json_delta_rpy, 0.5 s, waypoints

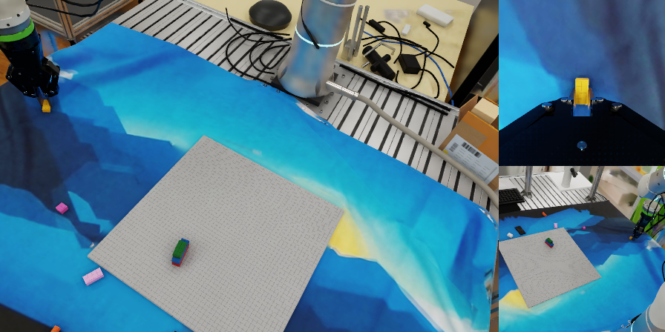R 467 -504 20, 1 -1 -100, 63 -78 1, 15. Camera 845 200 689, -57 -22 -79, -48 87 10

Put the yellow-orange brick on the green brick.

{"arm": {"position": {"x": -3.4, "y": 4.6, "z": 14.2}, "rotation": {"roll": 0.5, "pitch": 0.3, "yaw": 0.5}, "grip": 0.05}}
